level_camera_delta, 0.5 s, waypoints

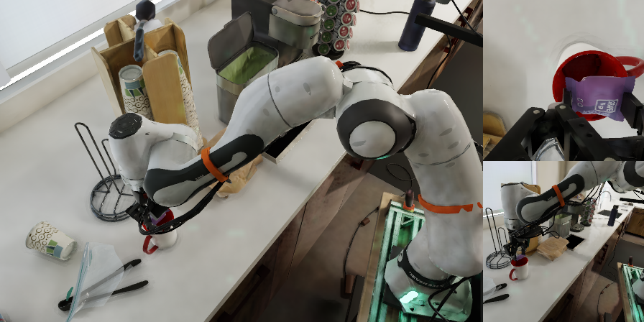R -229 885 518, 0 100 0, -61 0 -79, 53. Camera 1026, 0 79 62, 100 0 0

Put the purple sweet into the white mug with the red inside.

R502512502500501500459
